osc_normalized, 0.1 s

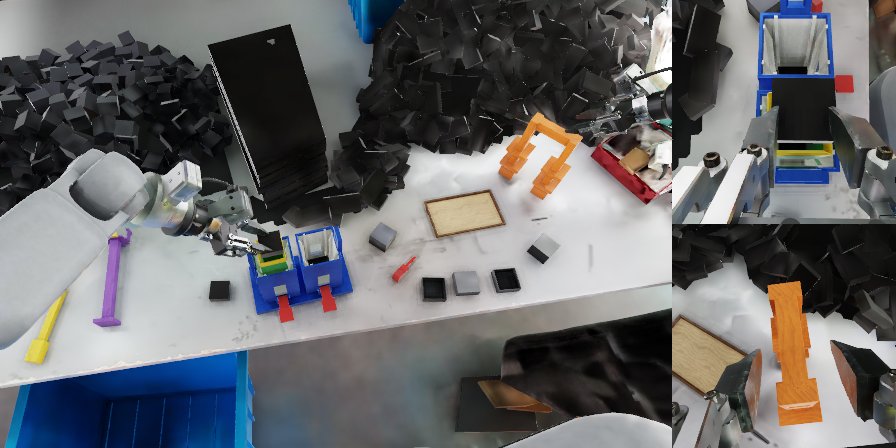R 580 -590 231, 55 34 -76, 52 -85 0, 48. L 516 74 210, -4 -62 -79, -100 7 0, 32. Camera 119 69 941, 47 -15 -87, -30 -95 0

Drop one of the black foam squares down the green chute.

[0.000, 0.000, 0.000, 0.000, 0.000, 0.000, -0.08, 0.000, 0.001, -0.004, 0.000, 0.000, 0.000, 0.37]
